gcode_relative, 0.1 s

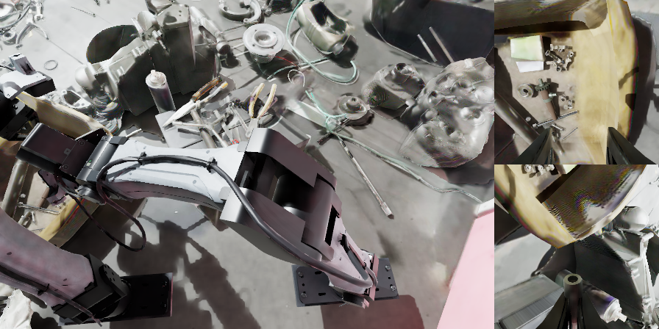R 279 255 209, 63 34 -69, 60 36 72, 8. L 311 386 240, 6 -9 -99, -56 -83 4, 38. Camera -8 -5 728, 42 -6 -91, -7 -100 3

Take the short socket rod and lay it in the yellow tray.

T1 G91 G1 X-1.3 Y10.5 Z0.8 A-0.2 B-1.4 C3.9 S0.0
T2 G91 G1 X2.7 Y-13.4 Z-0.4 A0.6 B0.6 C-0.4 S37.6
